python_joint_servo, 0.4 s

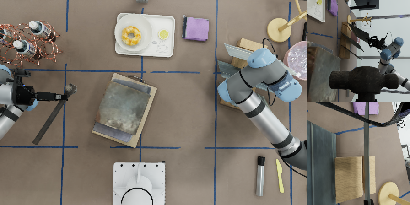R joints 63 -58 95 -265 257 -209, 598 -545 241, 47 -15 -87, 83 -25 49, 5. L joints -57 -110 -77 -226 -134 -131, 441 283 336, -5 -98 -18, -1 -18 98, 22. Camera 379 -41 1300, 4 -3 -100, 0 -100 2
right.servo_j([1.092, -1.018, 1.664, -4.619, 4.492, -3.641])
right.gripper.move(0.005)
left.servo_j([-0.988, -1.922, -1.344, -3.948, -2.337, -2.283])
left.gripper.move(0.022)

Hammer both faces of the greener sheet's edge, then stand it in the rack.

right.servo_j([1.062, -1.017, 1.708, -4.618, 4.496, -3.690])
right.gripper.move(0.000)
left.gripper.move(0.000)
